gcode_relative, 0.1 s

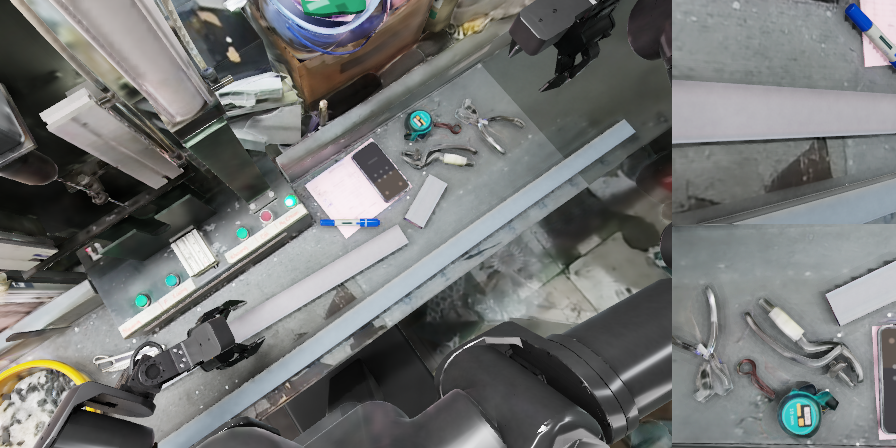R 309 -621 284, 0 0 -100, 100 -1 0, 70. L 234 24 86, -5 -61 -79, -100 7 0, 71. Camera 192 -151 758, 17 -11 -98, -56 -83 0

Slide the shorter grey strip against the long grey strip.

T1 G91 G1 X-2.8 Y4.8 Z-10.4 A1.6 B0.2 C1.2 S70.3
T2 G91 G1 X0.3 Y-4.2 Z-16.2 A0.0 B0.0 C0.0 S70.2
